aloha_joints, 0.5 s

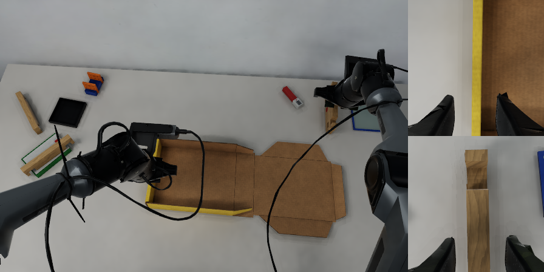R joints -4 128 -101 0 47 2, 521 -343 61, 33 -3 -94, -11 -99 0, 34. L joints -38 96 -60 12 46 -47, 287 114 97, 26 1 -97, -1 -100 -1, 30. Camera 14 -31 821, 45 3 -89, 6 -100 0
[-0.666, 1.668, -1.040, 0.216, 0.809, -0.816, 0.30, -0.077, 2.232, -1.768, -0.007, 0.825, 0.032, 0.35]

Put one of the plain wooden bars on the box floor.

[-0.666, 1.668, -1.040, 0.216, 0.809, -0.816, 0.30, -0.076, 2.232, -1.767, -0.004, 0.825, 0.022, 0.05]
